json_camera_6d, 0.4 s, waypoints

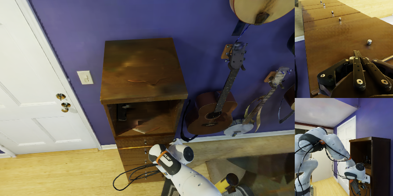R 54 338 1183, -42 20 89, -90 -20 -38, 0. Camera 1204, 0 -61 -79
{"arm": {"position": [0.054, 0.338, 1.183], "rotation": [-0.102, 0.960, -0.260, -0.902, -0.200, -0.382], "gripper": 0.000}}

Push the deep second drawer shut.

{"arm": {"position": [0.060, 0.323, 1.189], "rotation": [-0.114, 0.964, -0.242, -0.902, -0.202, -0.382], "gripper": 0.000}}
